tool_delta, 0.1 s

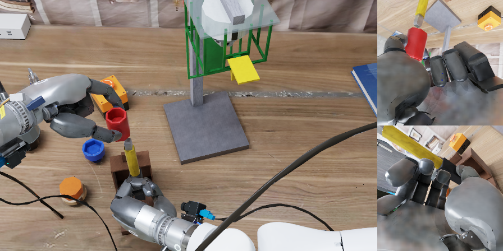R -114 763 441, -10 19 98, 99 7 9, 17, tips -44 -147 236, -46 -177 238, -11 -127 172, 11 -127 167, 23 -134 139. L -130 578 443, 50 87 0, 0 0 100, 31, tips -73 144 220, -73 188 221, -32 148 127, -13 150 125, 2 166 111. Camera 892, -2 80 61, 100 2 0

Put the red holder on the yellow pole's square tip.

R500500500500500500483i500500500m500500500r500500500 L497499504500500501481i500499500m500500500r500500500
